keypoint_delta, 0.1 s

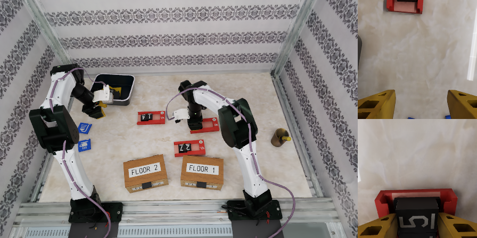R 47 865 552, -1 100 0, -9 0 100, 33. L -356 759 564, 37 93 3, 11 -1 -99, 46. Camera 893, -2 83 56, 100 3 0

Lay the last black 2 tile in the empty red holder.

R506499499503500507504501493 L500500500501500495500500504
